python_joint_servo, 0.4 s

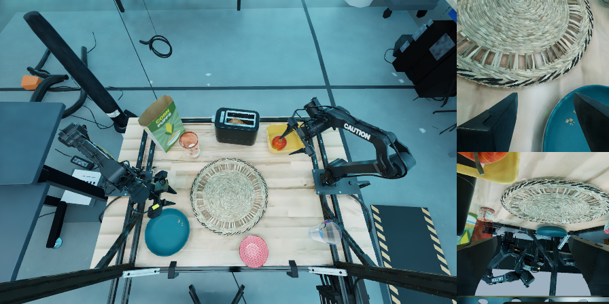R joints -63 69 44 -54 -52 -83, 123 -241 168, -26 75 -61, -91 -40 -10, 80. L joints -38 41 24 -34 -16 -41, -98 252 128, -12 -67 -73, -97 -6 22, 43. Camera -264 18 933, 42 0 -91, -1 -100 -1
right.servo_j([-1.094, 1.198, 0.772, -0.940, -0.901, -1.452])
right.gripper.move(0.080)
left.servo_j([-0.663, 0.721, 0.427, -0.595, -0.272, -0.720])
left.gripper.move(0.043)

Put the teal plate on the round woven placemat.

right.servo_j([-1.067, 1.437, 1.015, -1.115, -0.649, -1.686])
left.servo_j([-0.663, 0.840, 0.447, -0.712, -0.045, -0.816])
left.gripper.move(0.030)
